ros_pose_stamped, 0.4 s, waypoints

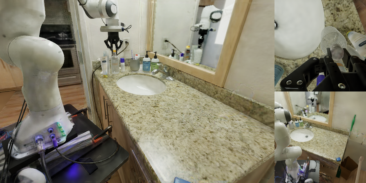R 542 238 193, 0 -1 -100, -61 79 -1, 27. Camera -97 -567 382, 67 60 -45, 67 -74 1
pose: {position: {x: 0.5424, y: 0.2379, z: 0.1929}, orientation: {x: -0.322, y: 0.947, z: -0.005, w: 0.001}}
gripper: {position: 0.0273}

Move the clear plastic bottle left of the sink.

pose: {position: {x: 0.5466, y: 0.2384, z: 0.1890}, orientation: {x: -0.327, y: 0.945, z: -0.001, w: -0.002}}
gripper: {position: 0.0004}
